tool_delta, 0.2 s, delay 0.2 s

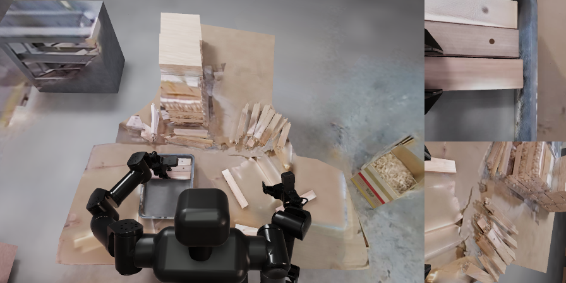R 302 1168 444, -23 56 80, 96 1 27, 107. L -234 1388 552, 34 94 -1, -3 0 -100, 41. Camera 1428, 1 88 48, 100 -1 0

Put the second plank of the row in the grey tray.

L501495501500500500486
